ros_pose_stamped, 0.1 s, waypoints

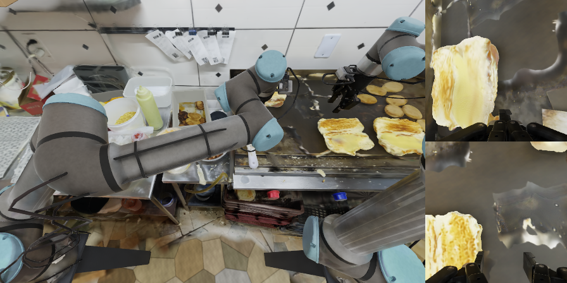R 560 -556 60, 0 9 -100, 100 -1 0, 55. L 563 -233 78, 49 -15 -86, -87 3 -50, 0. Camera 15 -45 594, 55 1 -83, 1 -100 0
right_pose: {position: {x: 0.5601, y: -0.5556, z: 0.0600}, orientation: {x: -0.709, y: -0.704, z: -0.031, w: 0.032}}
right_gripper: {position: 0.0551}
left_pose: {position: {x: 0.5626, y: -0.2329, z: 0.0776}, orientation: {x: -0.657, y: 0.706, z: -0.231, w: 0.132}}
left_gripper: {position: 0.0000}

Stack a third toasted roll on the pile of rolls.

right_pose: {position: {x: 0.4851, y: -0.6442, z: 0.0590}, orientation: {x: -0.719, y: -0.694, z: -0.032, w: 0.031}}
left_pose: {position: {x: 0.4866, y: -0.2861, z: 0.0630}, orientation: {x: -0.652, y: 0.710, z: -0.231, w: 0.132}}
